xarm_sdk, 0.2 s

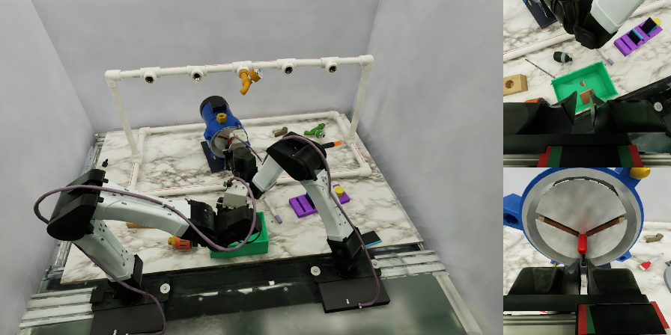R 469 -5 100, 98 21 -2, 21 -98 -5, 6. L 122 -5 137, 80 -32 -50, -36 -93 1, 26. Camera -425 22 886, 71 -9 -70, -12 -99 0
right.set_servo_cartesian([469.3, -4.8, 100.0, -113.6, -87.1, -54.3])
right.set_gripper_position(57)
left.set_servo_cartesian([122.3, -4.6, 137.2, 178.8, -59.9, -20.2])
left.set_gripper_position(259)

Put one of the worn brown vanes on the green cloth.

right.set_servo_cartesian([469.4, -5.0, 97.8, -116.2, -87.3, -51.5])
right.set_gripper_position(0)
left.set_servo_cartesian([122.3, -4.5, 137.3, 178.7, -59.9, -20.1])
left.set_gripper_position(264)
